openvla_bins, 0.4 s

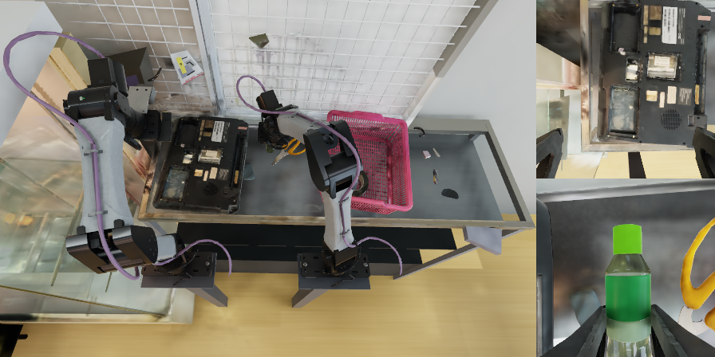R 8 -140 1025, -11 9 99, 99 8 11, 27. L -296 -120 732, 1 1 100, 100 2 -1, 90. Camera 896, 2 -47 -88

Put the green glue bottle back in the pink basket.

180 112 94 130 129 129 0 128 128 128 128 128 128 255
